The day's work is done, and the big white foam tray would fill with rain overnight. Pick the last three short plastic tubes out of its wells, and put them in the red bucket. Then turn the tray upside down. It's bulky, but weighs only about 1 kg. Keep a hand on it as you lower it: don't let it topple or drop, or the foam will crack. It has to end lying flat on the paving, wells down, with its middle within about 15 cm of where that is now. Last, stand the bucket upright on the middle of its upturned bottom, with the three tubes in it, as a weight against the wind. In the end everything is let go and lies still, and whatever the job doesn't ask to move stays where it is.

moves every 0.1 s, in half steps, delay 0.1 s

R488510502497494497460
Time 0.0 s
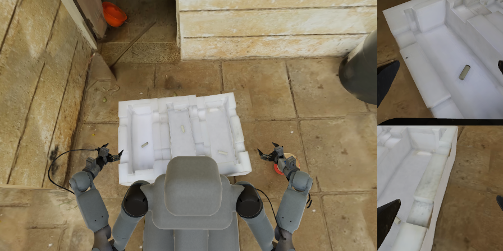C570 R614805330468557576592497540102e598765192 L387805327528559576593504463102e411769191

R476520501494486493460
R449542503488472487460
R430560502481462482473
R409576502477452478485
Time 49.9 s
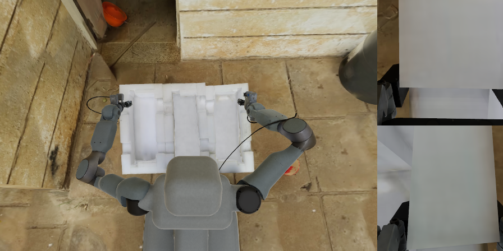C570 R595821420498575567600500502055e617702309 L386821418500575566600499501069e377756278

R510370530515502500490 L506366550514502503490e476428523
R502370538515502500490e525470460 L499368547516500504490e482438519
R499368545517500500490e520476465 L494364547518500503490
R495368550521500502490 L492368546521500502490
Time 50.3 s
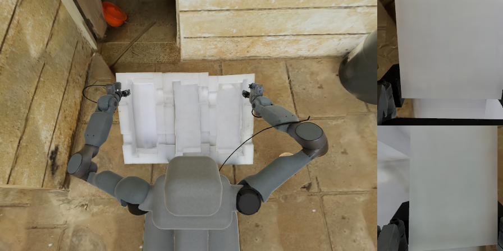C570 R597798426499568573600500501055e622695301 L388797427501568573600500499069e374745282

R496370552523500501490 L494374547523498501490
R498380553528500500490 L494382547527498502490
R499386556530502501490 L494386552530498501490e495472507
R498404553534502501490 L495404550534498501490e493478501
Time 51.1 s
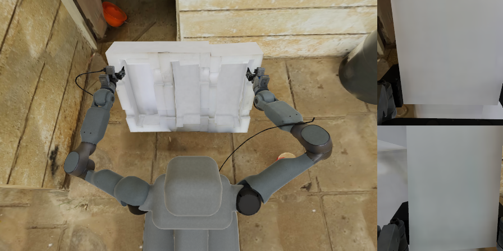C570 R596765445499529596600500501055e624696300 L387763445500529596600500500069e373742283

R501478530547500501490e492560531 L494486526545498501490
R500484526540500501490e490566530 L494492521539498500490
R499486523536500501490 L493492519532498500490
R496482520528500500490 L490490513524498499490
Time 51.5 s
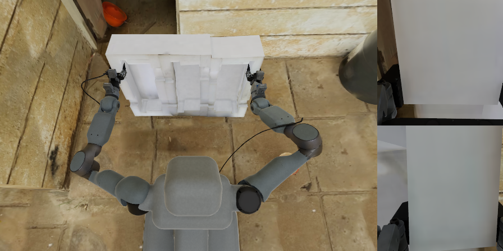C570 R597763450499501600600500501055e622706305 L388761450501501600600501499069e376749284

R498482516520500499490 L490488509517498500490e518528509
R498480510511500500490e503528499 L491484505511498500490e511518504
R500478506507500499490e507520492 L492482503507498499490
R500478504 L495480502
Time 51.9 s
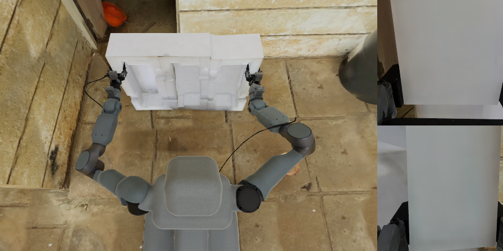C570 R596764451499494600600500501055e621712307 L388762451500495600600501500069e379753285

R499482504 L496480500
R499480504 L496478500
R499480504 L493478501
R499478504 L495478502
R499478504 L495478502
R499482504 L493480501
R498486506 L494482500
R498494506 L494490500
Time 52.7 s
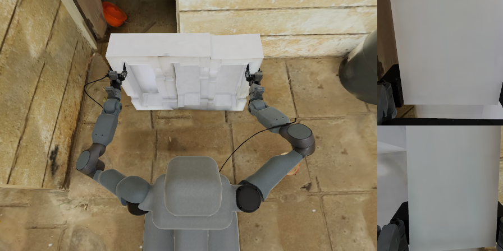C570 R596764451499494600600499501055e621715307 L387763451500495600600501500069e379754285

R498500506e504530495 L493496501
R500504504506500500490e505538493 L496502500506498500490
R502508501506500500490 L494506498506498500490
R500510496506500500490 L495510491
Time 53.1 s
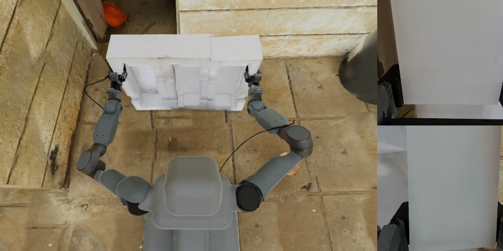C570 R596768451499493600600500501055e621718307 L387765450500492600600501500069e380755285

R497508490 L493516486504498500490
R498508484504500500490 L492518482
R497508481e510518487 L494520478501498498490
R498508484e510518487 L492520482
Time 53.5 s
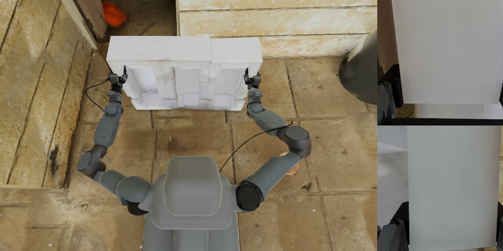C570 R596769448499489599600500501055e621721306 L387766447500488599600501500069e380756284

R498506488502500501490 L493518486
R496502494 L492518493
R496502499 L491516496
L493516497
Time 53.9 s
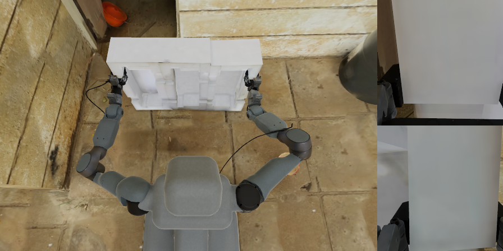C570 R596770447499489599600500501055e623723305 L388766446501488599600501500069e379756282

L493516497
L493516497
L493516497
L493516497
L492516499
R497500501500500500536 L492516499498498499522
R498500499500500500536 L493516497498498499522
R500500500500500500532 L493514497496498499519
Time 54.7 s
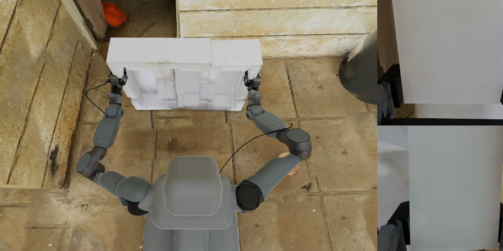C570 R595770447499489599600500501076e622723305 L387768446500489599600501500084e379756282

R504500500500500500514 L498502499498500499506
R504498500
R504498500
R506498500
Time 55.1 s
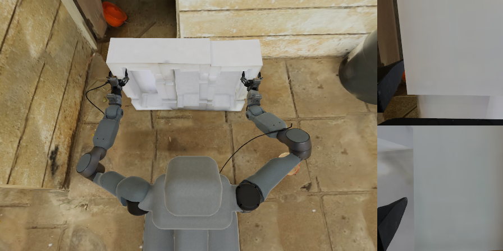C570 R595770447498489599600500502090e623722304 L386769446500490599600501500090e378755281

R506496500
R504496489 L500496489
R505494476 L501494477
R504490452 L502494451
R503486432 L505490433
R511488425495496507500 L499490426496504494500
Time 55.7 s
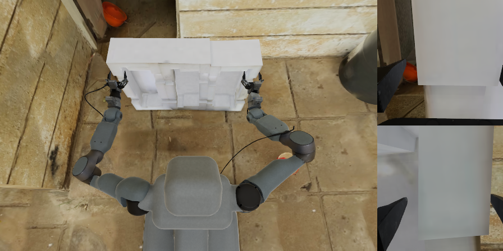C570 R596769438499489599600499501090e627720298 L385767437499490599600501501090e374751274

R514490426489490511500e553488411 L493492426492510488500
R533490449481482520500e551488400 L473492448482520480500
R546490471475476529500 L459496468474526473500e478456459
R568484493471470536500 L428492491470530467500e492478488
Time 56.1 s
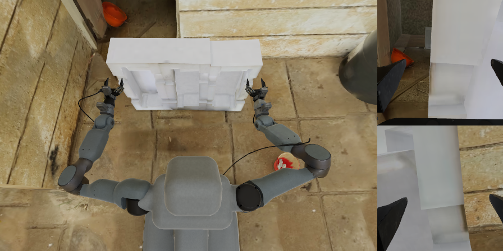C570 R600770427486503599598515514090e636717283 L382767426513502599598485488090e368743266

R581486507465466540500 L412498504464532460500
R589482514470474533500 L403492511469526464500
R587482515475478529500 L410488514474522468500
R562488512483484521500 L431498511480514479500
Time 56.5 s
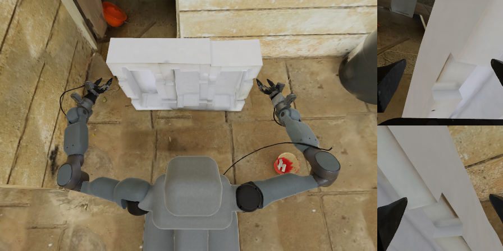C570 R611770427458519589584546529090e638716277 L370768426541520589585456471090e369741272

R555490513489494511500 L444494510489504485500
R530496506494498504500 L472500506494500493500
R516494504 L488502504
R506494500e499492504
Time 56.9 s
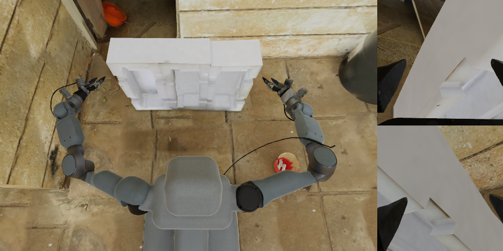C570 R617769428455522586581551529090e636715281 L363767427544521587581449472090e372741281

R506494500
R504496500
R504496501
R504494501
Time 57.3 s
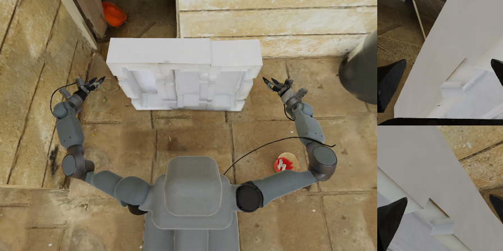C570 R617769428455522586581551529090e636715281 L363767427543521587581449472090e372741281

R506494500
R506496500
R506496500
R506496500
R506496500
R506496500
R504496500
R503496499
R503498499
hold
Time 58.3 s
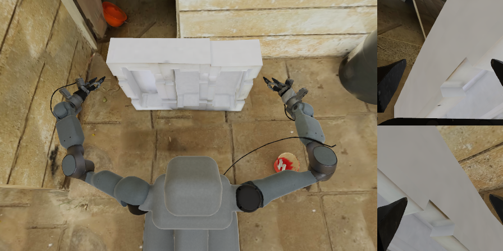C570 R617769428455522587581551529090e636715282 L363767427543522587581449472090e372741282

hold
hold
R495500513500500500460 L506500513500502500460
R490498524500500500460 L509498525498502499460
R482496551500498500460 L518492552499500497460
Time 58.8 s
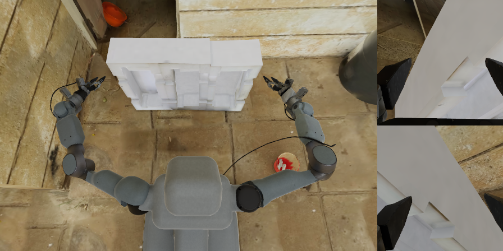C570 R616768430455521587581551530061e634715285 L364768429544523587581449472060e375741286

R479494569500498500460 L521488571501500498460
R474490580500500500460 L530486581501502498460
R478490582500500500463 L523486582501500498465
R477492564501500498479 L519486566501498498481
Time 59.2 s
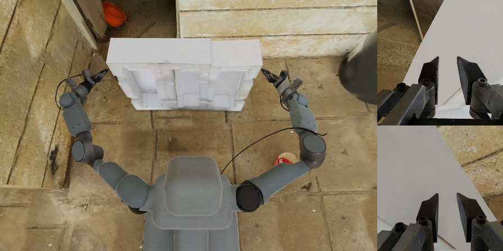C570 R610767445453522586580552531006e629716297 L372766445547523585580449470005e383739301

R478494545501502498494 L516492545
R474500522 L518496520
R465502507 L534498507e471534460
R460500499e500484500 L546494499
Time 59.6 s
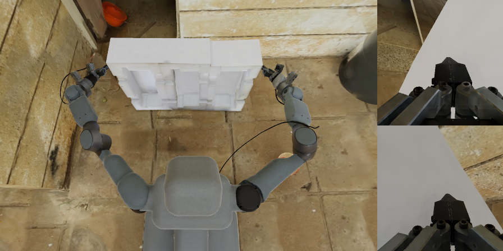C570 R604767451454522586581551530000e624716303 L375767451544524587581448473000e389737309

R460496499e499482502 L553490502
R468502498 L539490500
R465502497 L532494500
R467502497497494501500 L532492502501506496500
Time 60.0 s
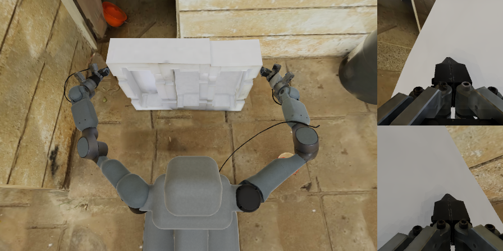C570 R603766452457522587582550528000e625714302 L379766451543524587582449474000e385741303

R467502497497494501500 L532492502501506496500
R467502497499494502500 L530494501501506496500
R467502497499494502500 L532492502501506498500
R467502497499494502500 L532492502501506498500
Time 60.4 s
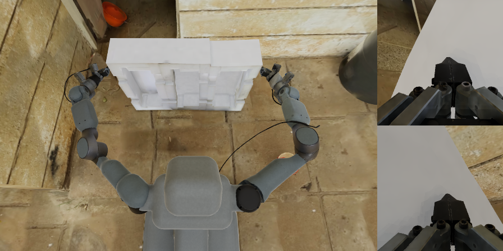C570 R603766452457522587582550528000e625714302 L379766450542524587582449474000e385741302

R467502497499494502500 L531492504501506496500
R467502497499494502500 L531492504501506496500
R467502497499494502500 L531492504501506496500
R467500491499494504500 L531492497501506496500
R464500488499494504500 L533492494501506496500
